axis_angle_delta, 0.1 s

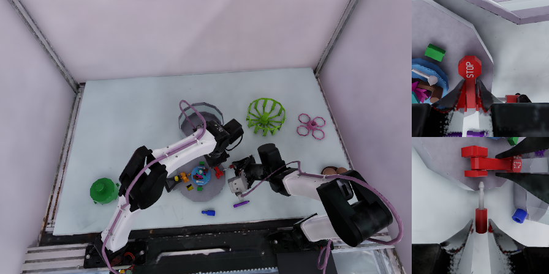R 274 -118 38, 31 76 -58, 64 29 72, 12. L 287 -41 45, 26 11 -96, 41 -91 1, 11. Camera -91 5 923, 49 -2 -87, -7 -100 -1

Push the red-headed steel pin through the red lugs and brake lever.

right position: -0.5 -0.2 -0.2; rotation: 0.85 0.33 0.42 1.6; gripper: 0.0
left gripper: 0.0
